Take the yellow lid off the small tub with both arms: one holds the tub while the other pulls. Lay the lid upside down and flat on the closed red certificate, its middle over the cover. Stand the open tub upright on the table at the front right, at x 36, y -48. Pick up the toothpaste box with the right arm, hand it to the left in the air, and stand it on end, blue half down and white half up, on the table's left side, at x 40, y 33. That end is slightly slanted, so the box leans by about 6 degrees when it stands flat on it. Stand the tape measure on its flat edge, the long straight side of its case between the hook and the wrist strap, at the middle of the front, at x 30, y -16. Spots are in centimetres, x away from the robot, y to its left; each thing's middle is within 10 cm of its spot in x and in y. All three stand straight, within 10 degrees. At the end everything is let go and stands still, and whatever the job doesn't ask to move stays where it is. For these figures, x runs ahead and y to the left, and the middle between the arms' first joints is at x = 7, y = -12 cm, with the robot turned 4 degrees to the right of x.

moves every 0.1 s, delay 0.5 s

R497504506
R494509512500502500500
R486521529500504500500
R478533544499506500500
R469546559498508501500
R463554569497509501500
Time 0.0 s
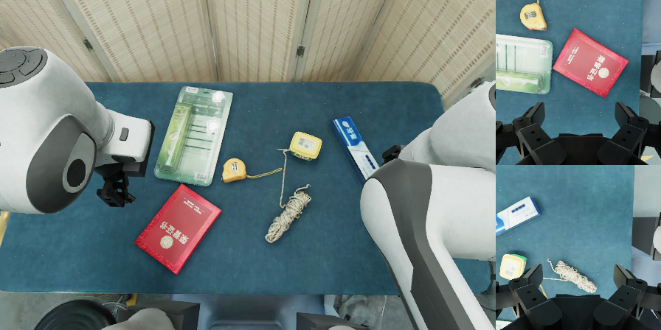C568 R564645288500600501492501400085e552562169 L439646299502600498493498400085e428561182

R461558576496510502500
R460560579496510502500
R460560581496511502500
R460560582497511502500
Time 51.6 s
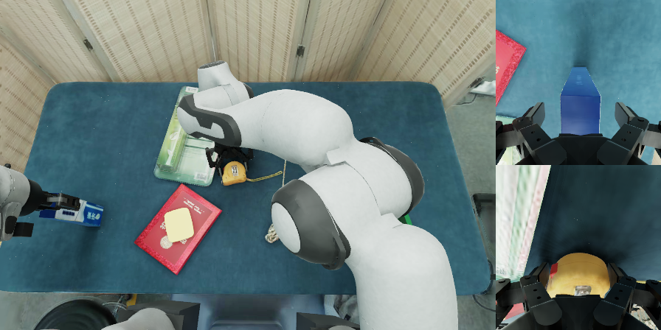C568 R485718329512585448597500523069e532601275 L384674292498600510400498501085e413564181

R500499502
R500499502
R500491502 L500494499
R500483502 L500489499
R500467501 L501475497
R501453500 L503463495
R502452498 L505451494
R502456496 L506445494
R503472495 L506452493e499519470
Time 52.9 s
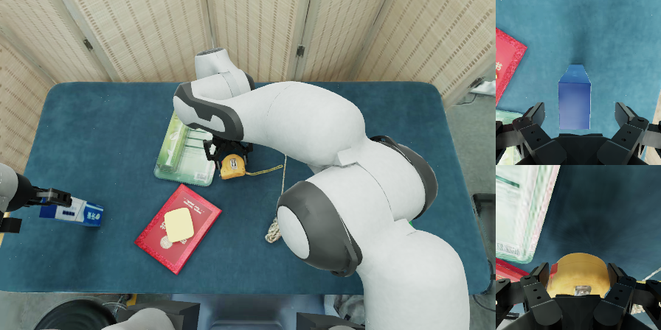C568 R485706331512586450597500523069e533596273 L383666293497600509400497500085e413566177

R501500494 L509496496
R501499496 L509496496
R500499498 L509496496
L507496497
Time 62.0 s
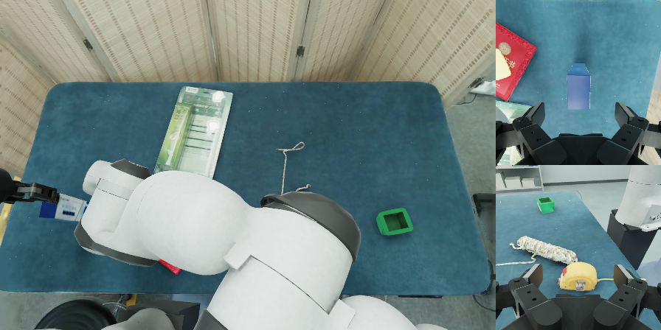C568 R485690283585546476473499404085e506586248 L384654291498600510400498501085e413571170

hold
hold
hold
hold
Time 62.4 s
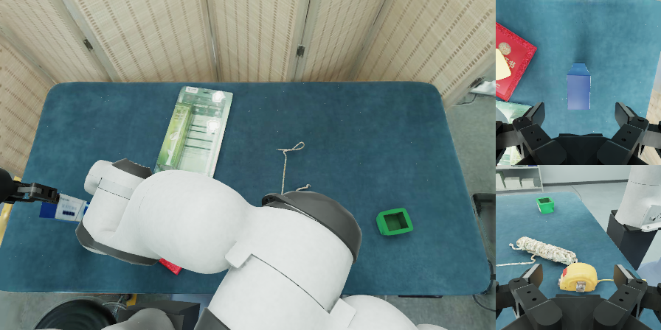C568 R486690283585546475473499404085e506586248 L384654291498600510400498501085e413571170

hold
hold
hold
hold
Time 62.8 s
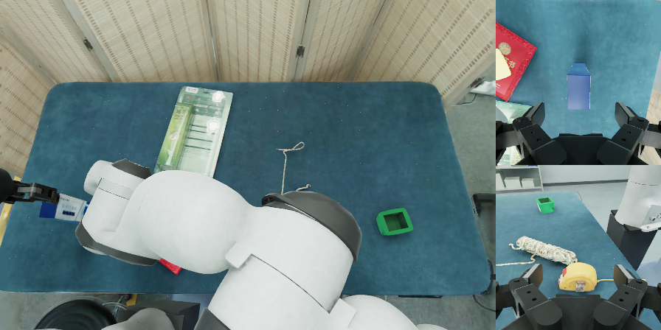C568 R485690283585546475473499404085e506586248 L384654291498600510400498501085e413571170

hold
hold
hold
hold
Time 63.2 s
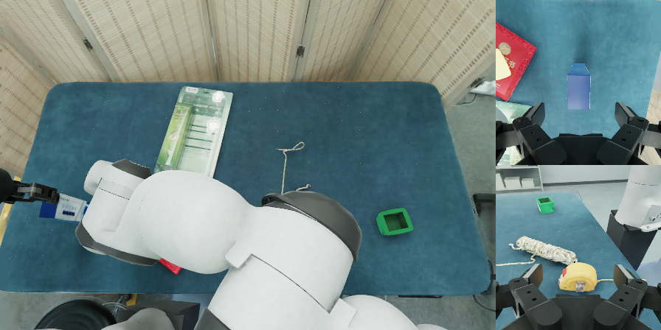C568 R486690283585546475473499404085e506586248 L384654291498600510400498501085e413571170

done
